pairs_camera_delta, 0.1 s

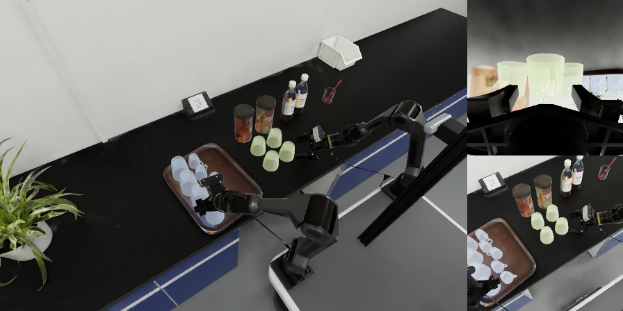R 300 -34 1224, -91 19 38, -9 78 -62, 84. L -76 169 969, -30 16 94, -90 28 -33, 79. Camera 1002, 0 -62 -78

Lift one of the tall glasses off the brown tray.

R: position x=+1 y=+1 z=-3 rotation rx=+0.7 ry=-0.8 rz=-0.6 grip=+1 | L: position x=+5 y=+3 z=+3 rotation rx=-0.3 ry=+1.1 rz=-0.8 grip=-1
